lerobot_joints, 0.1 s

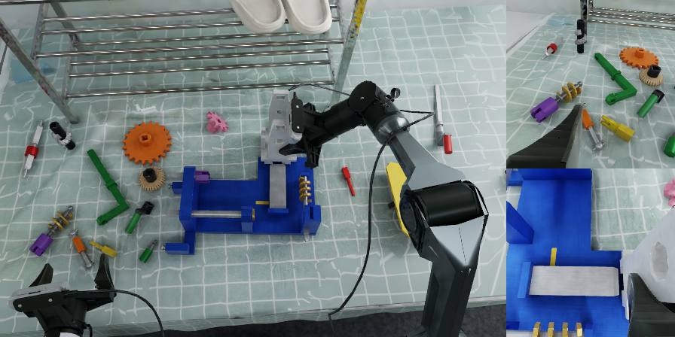R joints 10 121 -93 48 64 -98, 422 -85 89, 4 65 -76, 100 -6 0, 12. L joints 3 -2 0 8 23 -17, 175 314 134, 93 10 -35, 12 -99 4, 95. Camera -8 -1 899, 43 -1 -90, -5 -100 -1
{"right_j1.pos": 10.0, "right_j2.pos": 121.0, "right_j3.pos": -93.0, "right_j4.pos": 47.5, "right_j5.pos": 64.1, "right_j6.pos": -98.4, "right_grip.pos": 13, "left_j1.pos": 3.0, "left_j2.pos": -1.5, "left_j3.pos": -0.4, "left_j4.pos": 7.8, "left_j5.pos": 23.3, "left_j6.pos": -17.3, "left_grip.pos": 100}

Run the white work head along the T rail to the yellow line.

{"right_j1.pos": 10.2, "right_j2.pos": 120.1, "right_j3.pos": -91.2, "right_j4.pos": 47.8, "right_j5.pos": 63.3, "right_j6.pos": -98.6, "right_grip.pos": 0, "left_j1.pos": 3.0, "left_j2.pos": -1.5, "left_j3.pos": -0.4, "left_j4.pos": 7.8, "left_j5.pos": 23.3, "left_j6.pos": -17.3, "left_grip.pos": 100}
